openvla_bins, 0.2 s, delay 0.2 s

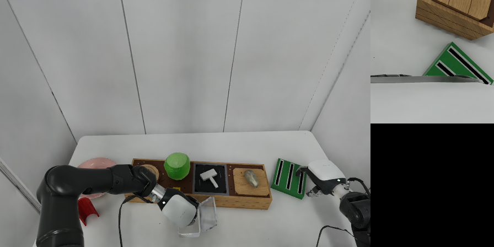R 440 227 840, -38 60 71, -23 -80 55, 63, tips -63 111 176, -56 196 166, -41 122 106, -58 127 97, -85 124 93. L 12 312 809, 36 22 91, 66 63 -41, 9, tips -6 138 182, -6 166 177, 5 124 115, 24 129 113, 45 130 116. Camera 834, -1 -74 -68

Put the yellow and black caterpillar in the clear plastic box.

117 123 123 138 119 104 185 128 128 128 128 128 128 128 128 128 128 128 128 128 128 128 128 128 128 128 128 128 0 128 128 128 128 128 128 128 128 128 128 128 128 128 128 128
